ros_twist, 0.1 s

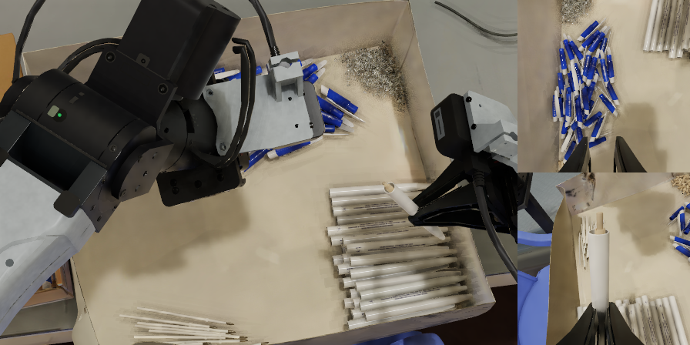R 266 -197 169, -1 85 -53, 95 -16 -26, 8. L 365 -51 178, 25 -40 -88, -97 -6 -24, 18. Camera 122 -28 856, 29 -6 -96, -20 -98 0

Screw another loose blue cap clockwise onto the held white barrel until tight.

right_twist: {linear: {x: 0.000, y: 0.000, z: 0.000}, angular: {x: 0.00, y: 0.00, z: 0.00}}
right_gripper: {position: 0.000}
left_twist: {linear: {x: 0.050, y: -0.063, z: -0.152}, angular: {x: -0.38, y: 0.46, z: 0.20}}
left_gripper: {position: 0.018}
